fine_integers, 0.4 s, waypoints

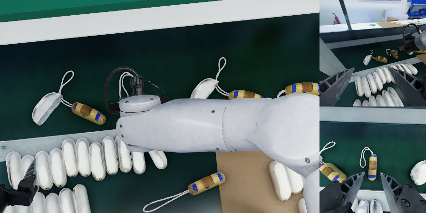R 508 46 60, 50 -1 -87, 0 -100 1, 38. L 353 307 207, 78 -20 -59, -24 -97 1, 83. Camera 163 37 1001, 32 -4 -95, -12 -99 0
50840,4642,5995,30281,27,8114,3808,35277,30690,20713,26774,-3281,13658,8260

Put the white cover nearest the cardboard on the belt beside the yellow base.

50092,4383,6511,30343,289,8097,3836,35277,30690,20713,26774,-3281,13658,8260
